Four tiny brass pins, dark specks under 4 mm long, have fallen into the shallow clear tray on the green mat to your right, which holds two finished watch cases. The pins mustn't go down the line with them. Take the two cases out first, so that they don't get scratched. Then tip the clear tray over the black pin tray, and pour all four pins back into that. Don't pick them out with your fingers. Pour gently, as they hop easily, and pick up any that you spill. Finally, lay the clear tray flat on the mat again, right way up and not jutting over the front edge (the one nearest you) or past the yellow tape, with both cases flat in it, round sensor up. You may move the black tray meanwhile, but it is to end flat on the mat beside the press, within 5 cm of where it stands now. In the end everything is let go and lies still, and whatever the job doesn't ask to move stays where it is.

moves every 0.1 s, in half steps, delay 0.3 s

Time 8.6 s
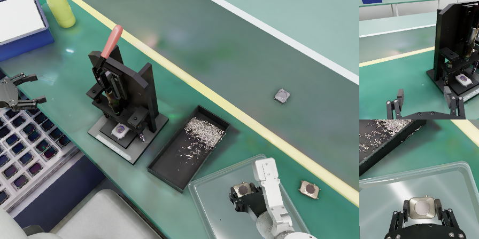C563 R543674285485577562597500523047e503619181 L412637341583525550552498414071e333594237

R512462624504566502490
R512480640506572500490
R499516625507558502490
R493546599507542505490
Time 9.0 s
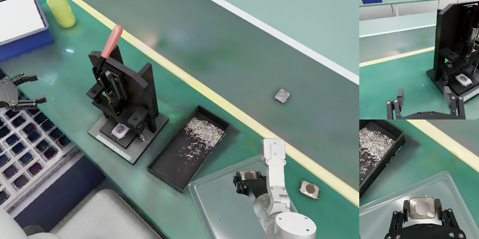C563 R548666295504578562600499494047e499623189 L412637341583525550552498414071e333594237

R493548551504522505490
R487532522504504505490
R503518500501502502526
R500510497500500503526e512500490
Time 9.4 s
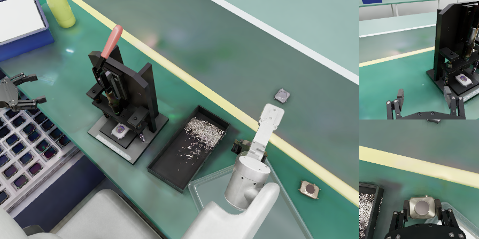C563 R550672315529577557590498457047e483630214 L412637341583525550552498414071e333594237

R500502500501500502522e512500490
R505500496499500498506
hold
hold
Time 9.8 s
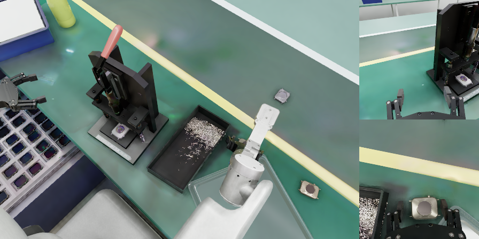C563 R550675317528577558590500456070e482630216 L412637341583525550552498414071e333594237

R500480500
R499460498500502500500
R495444478502530496500
R495464478502530496500e444508509 Le500500500
R477496498504508505500e483504493 Le500500500
